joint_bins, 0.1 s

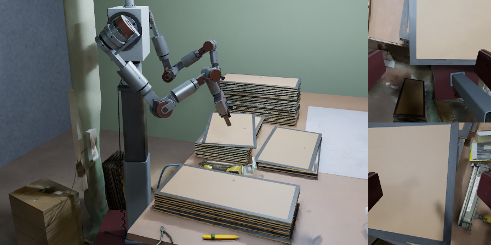R joints 128 -93 -115 -80 10 90 31, 534 -111 244, 42 14 -90, -3 -98 -17, 84. L joints -108 -86 102 -108 -14 114 -14, 502 407 276, 16 -12 -98, -8 -99 11, 84. Torso joints 420. Base. Camera 373 -2032 925, -4 94 -34, 100 4 0

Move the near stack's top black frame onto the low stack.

128 128 128 128 128 128 128 255 136 131 127 127 126 108 133 255 128 128 128 128
